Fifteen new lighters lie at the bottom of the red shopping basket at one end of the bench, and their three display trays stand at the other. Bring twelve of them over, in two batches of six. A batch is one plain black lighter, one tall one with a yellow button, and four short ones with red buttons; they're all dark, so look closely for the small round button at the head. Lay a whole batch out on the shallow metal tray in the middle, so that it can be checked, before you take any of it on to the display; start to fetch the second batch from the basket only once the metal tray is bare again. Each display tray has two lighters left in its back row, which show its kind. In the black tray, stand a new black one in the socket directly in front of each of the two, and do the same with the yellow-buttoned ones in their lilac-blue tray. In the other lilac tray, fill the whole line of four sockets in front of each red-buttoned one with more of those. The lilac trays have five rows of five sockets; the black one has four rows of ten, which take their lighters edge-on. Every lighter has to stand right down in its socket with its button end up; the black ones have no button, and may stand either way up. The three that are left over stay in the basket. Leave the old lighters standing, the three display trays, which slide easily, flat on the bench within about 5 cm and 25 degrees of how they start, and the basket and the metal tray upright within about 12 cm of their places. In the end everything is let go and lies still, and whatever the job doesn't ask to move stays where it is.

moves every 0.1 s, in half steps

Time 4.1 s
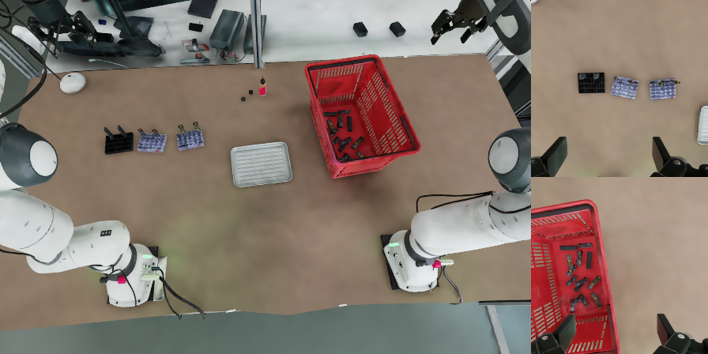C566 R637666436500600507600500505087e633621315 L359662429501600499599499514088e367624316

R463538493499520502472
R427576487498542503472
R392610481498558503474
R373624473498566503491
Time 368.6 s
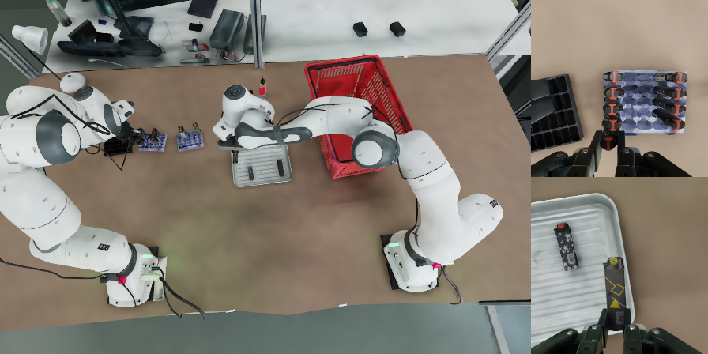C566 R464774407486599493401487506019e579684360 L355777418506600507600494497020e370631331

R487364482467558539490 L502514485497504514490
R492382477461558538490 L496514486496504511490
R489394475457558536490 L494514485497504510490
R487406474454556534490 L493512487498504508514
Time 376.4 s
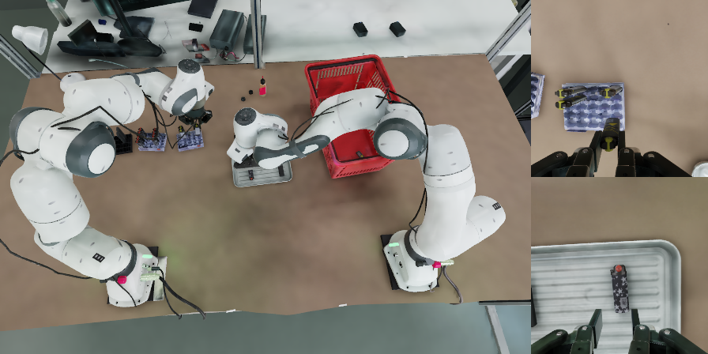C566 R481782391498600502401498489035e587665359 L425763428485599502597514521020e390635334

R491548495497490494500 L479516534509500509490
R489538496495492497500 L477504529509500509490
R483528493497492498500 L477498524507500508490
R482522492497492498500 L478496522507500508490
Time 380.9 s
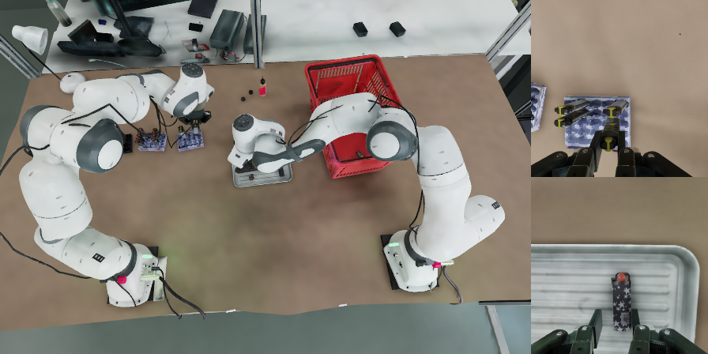C566 R482790390501600500401501484035e585671360 L421769432480598505596518522020e392639338

R488514500 L503522511
R490508501 L502518508
R491502504 L501512507
R494502503 L501508507
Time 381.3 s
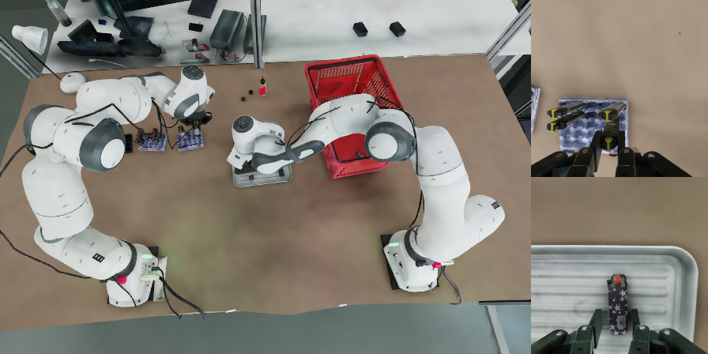C566 R480791390500600500401500484035e584672360 L422771432481598505596518522020e392640339

R496502503 L502506508
L502506508
L504506509
L507506508
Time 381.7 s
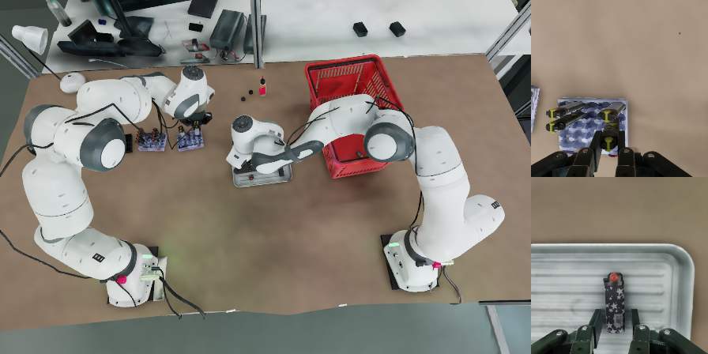C566 R480791390500600500401500485035e584673360 L422771432481598505596517522020e392640339

L509504509
L509504509
L511506509
L513506510
L513506510
L511506509
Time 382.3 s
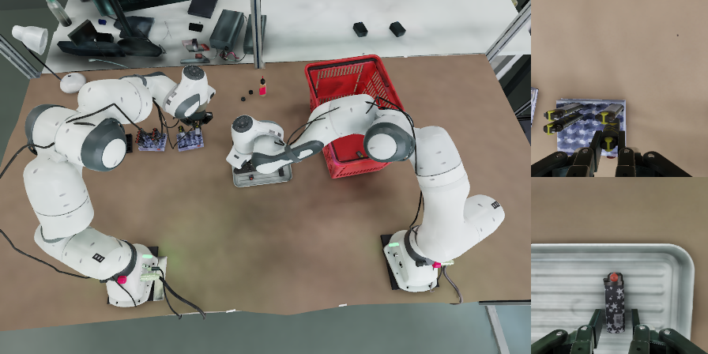C566 R480791390500600500401500485035e584673360 L422772433481598506596517522020e392640339

L510508506
L509510505
L507510504
L506512506
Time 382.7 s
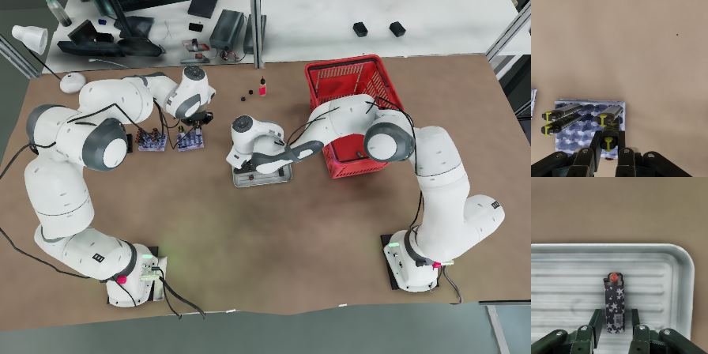C566 R480791390500600500401500485035e584673360 L423772433481598506596517522020e393641340

L506510506
L506510506
L506510506
L506510506
L506510506
L505508503
L503506502
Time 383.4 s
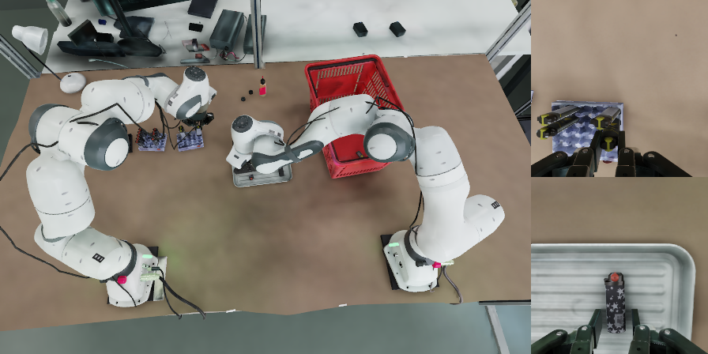C566 R480791390500600500401500485035e584673360 L423774434481598506596517522020e393642341

hold
hold
hold
hold
R503502499500502500464 L501500498499502497490
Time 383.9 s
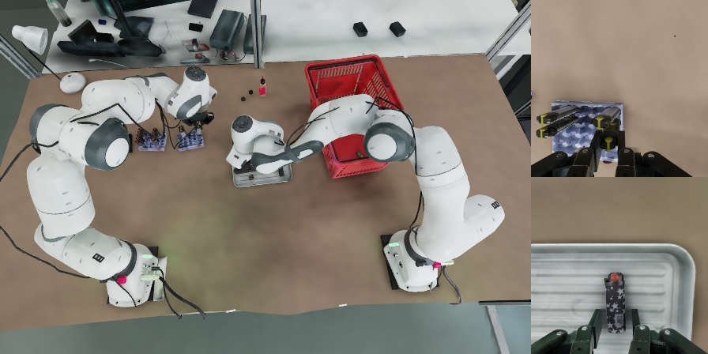C566 R480791390500600500401500485034e584673360 L423774434481598506596517522020e393642341

R503500499500502500464 L498500499499502493490
R503502499498502499466 L496502500500502488490
R503504499500500500480 L490504497500502484490
R493456505497508505480 L487506495500502479490
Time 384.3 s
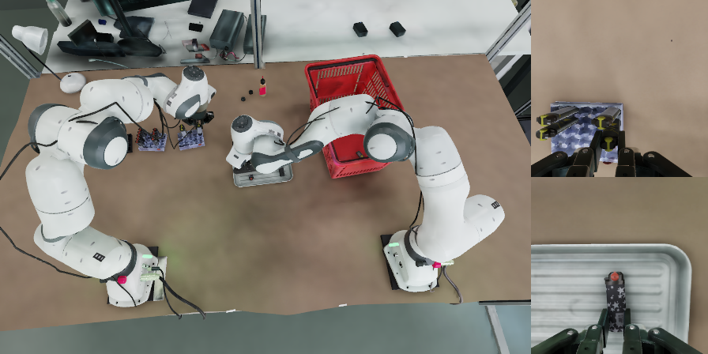C566 R480791390500600500401500486019e584672360 L423774436484598508596514522020e392642341

R483406511494514510480 L483508489499502477490
R464368519485532524490 L483508481496502477490
R446336523477548538490 L483508477496502477490
R437322527470560545490 L485504473495502481490
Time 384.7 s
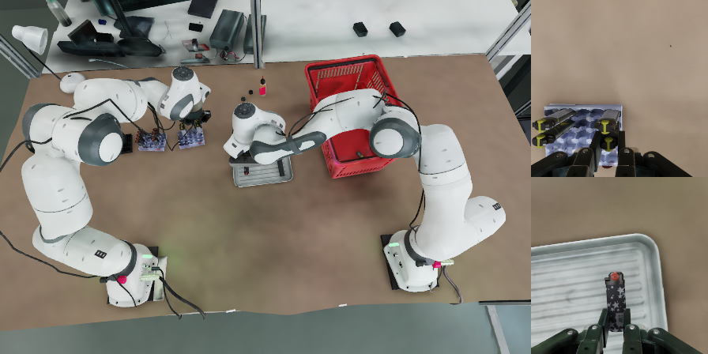C566 R475779393491599494400491502019e587670362 L422775437493599508597505522020e389642342

R434324528467564548490 L488500473495502484490
R436338521462564548490 L490500472495502488490
R436350517458564547490 L490500472496502491490
R440362513452562545490 L492500473497502494514
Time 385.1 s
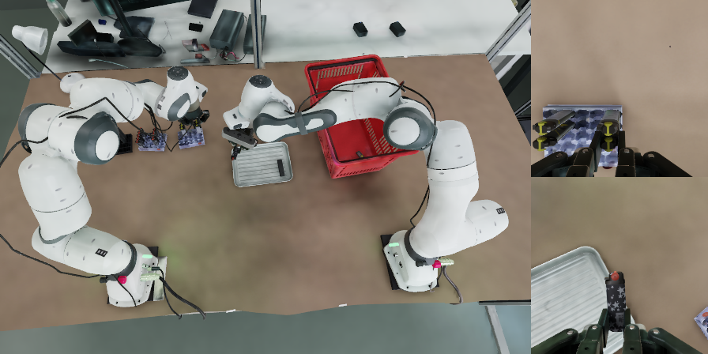C566 R468762398469594484409476533019e594667365 L421775437496600508597502522020e387641343

R445370513449560543490 L492498473497502494512
R450382509445558541490 L492498473497502494512
R450392509441556540490 L494496474497502494505
R453406506437554540490 L495474481
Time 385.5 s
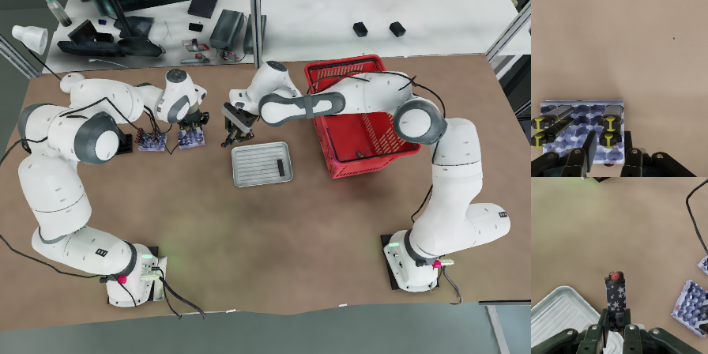C566 R462748400449582474428476565019e601666368 L421777435497600507598501522032e387641343

R457416508432552540490 L495452488
R462426506429548538490 L497416494
R468432508427546537490 L499392493
R476442507448534528490 L510374469501512498514
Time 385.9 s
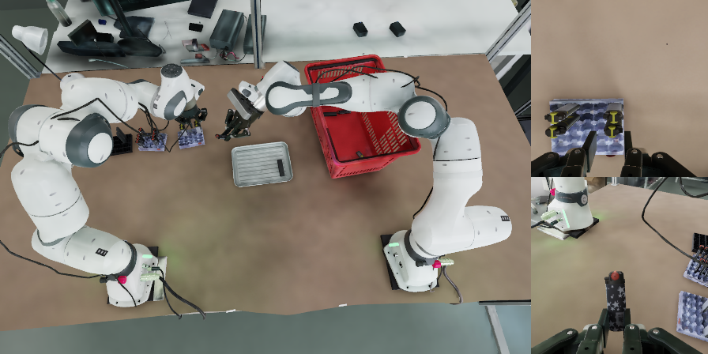C566 R458741401430560462450495586019e607673374 L421769435499600508598499521032e385637338

R481450505470522522490 L522364448506524497514
R485454503485514515490 L532374426513542493513
R484452500493510512490 L536386410518556492500
R486452501497508510490 L536396406522566489500
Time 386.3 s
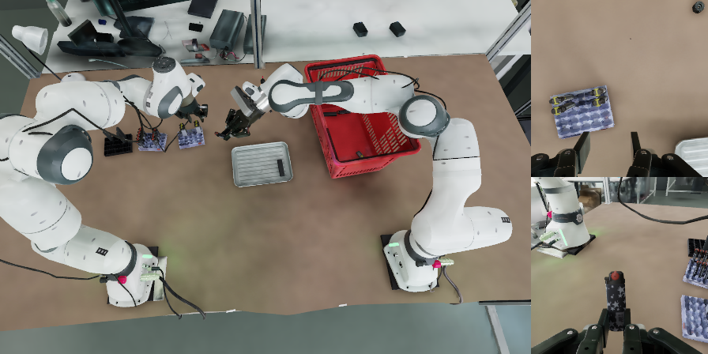C566 R457740401425553460454501589019e609677376 L428752428506599514600494498046e382628324

R487454502497508510490 L533402407526570489500
R495466502499506506490 L532404410529570489500
R502480501 L532402410529570489500
R508494502 L532402413529570489500
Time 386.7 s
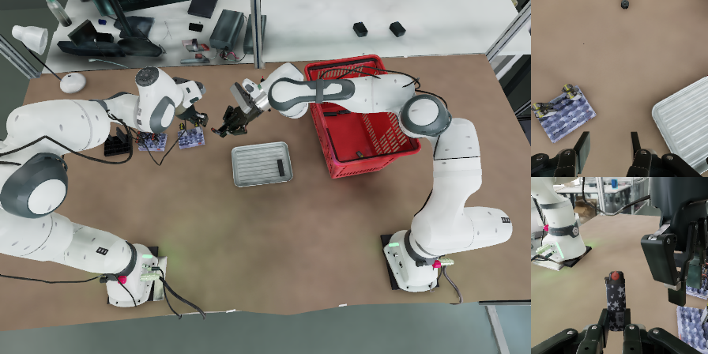C566 R455735401422550462457502590019e610676376 L434739416520595523592490461046e378622306

R509498500 L537400413529572489500
R506500501 L541404418530572487500
L544406421530572487500
L542416427531572485500
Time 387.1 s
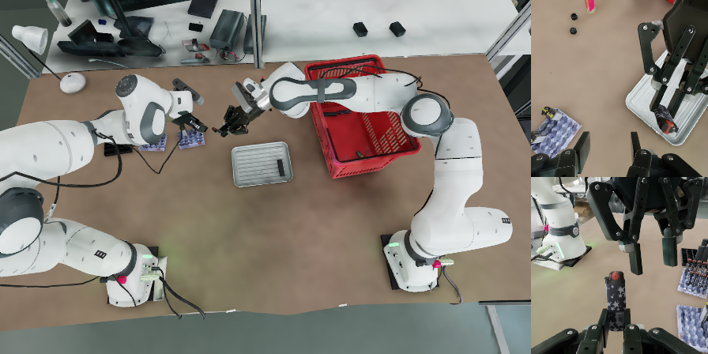C566 R455734401422550462457501590019e611675376 L439727405535590526570493428046e372620291

R500504500 L544422433529572484500
R501506503 L551456448523556488500
R499506502 L560486462515540490500
R499504502 L559512480506524494500
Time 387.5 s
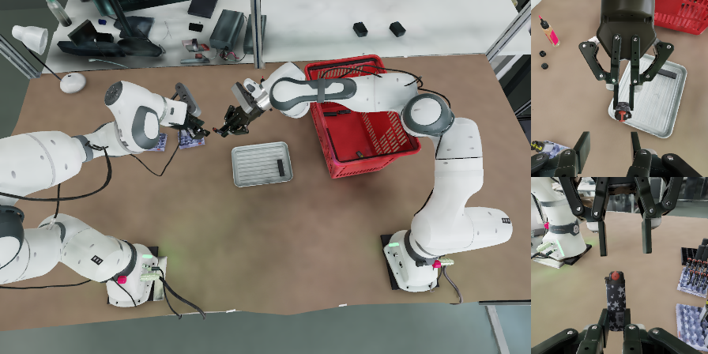C566 R456735402422551462457501590019e611675376 L445722397547585524547500412046e367620285

L554528498504512497500
R496500500 L543530513501506498500
R496498500 L538530519
R496498500 L531520519
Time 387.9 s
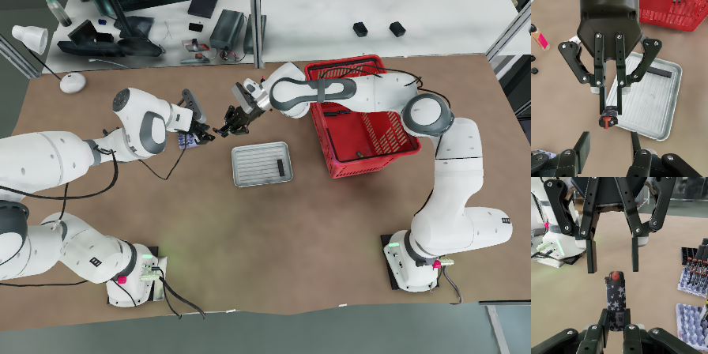C566 R456735401422551462457501590019e611675376 L448727396547585524544501410046e368620288

L528508520
L526496519
L527490517
L527490517
